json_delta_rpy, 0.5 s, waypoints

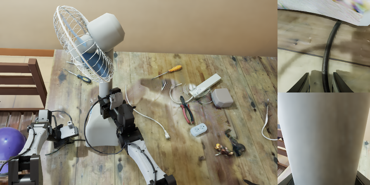R 564 -22 294, 89 43 -13, 43 -90 -6, 54. L 490 142 18, 16 -61 -78, -98 -22 -3, 27. Camera -4 -3 1152, 56 -16 -81, -8 -99 13

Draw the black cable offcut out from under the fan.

{"right": {"position": {"x": -2.7, "y": -2.9, "z": -2.0}, "rotation": {"roll": 0.3, "pitch": 0.6, "yaw": 0.8}, "grip": 0.40}, "left": {"position": {"x": -4.4, "y": -0.3, "z": -22.0}, "rotation": {"roll": -0.2, "pitch": 2.3, "yaw": -0.1}, "grip": 0.00}}
